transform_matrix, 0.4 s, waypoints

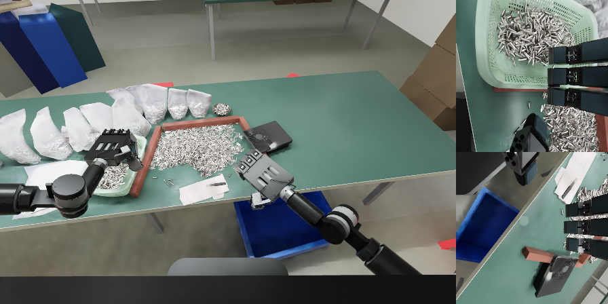R 438 -94 109, 15 -16 -98, -99 -6 -14, 80, tips -110 -53 139, -135 -143 137, -109 -162 137, -85 -182 129. L 548 356 122, -12 -11 -99, 78 60 -16, 29, tips -111 68 129, -99 101 127, -76 120 124, -53 139 120. Base. Camera 43 0 808, 63 0 -77, 0 -100 0
right matrix: 0.038 -0.988 0.147 0.438 -0.985 -0.062 -0.162 -0.094 0.169 -0.139 -0.976 0.109; gripper: 0.080; thumb: -0.110 -0.053 0.139; index: -0.135 -0.143 0.137; middle: -0.109 -0.162 0.137; ring: -0.085 -0.182 0.129
left matrix: -0.613 0.782 -0.115 0.548 0.790 0.603 -0.109 0.356 -0.016 -0.158 -0.987 0.122; gripper: 0.029; thumb: -0.111 0.068 0.129; index: -0.099 0.101 0.127; middle: -0.076 0.120 0.124; ring: -0.053 0.139 0.120
base: 0.000 0.000 0.000

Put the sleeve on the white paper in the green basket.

right matrix: 0.039 -0.988 0.146 0.438 -0.985 -0.063 -0.162 -0.094 0.170 -0.138 -0.976 0.109; index: -0.134 -0.142 0.137
left matrix: -0.642 0.762 -0.081 0.576 0.766 0.633 -0.112 0.437 -0.034 -0.134 -0.990 0.108; thumb: -0.111 0.067 0.130
base: 0.000 0.000 0.002
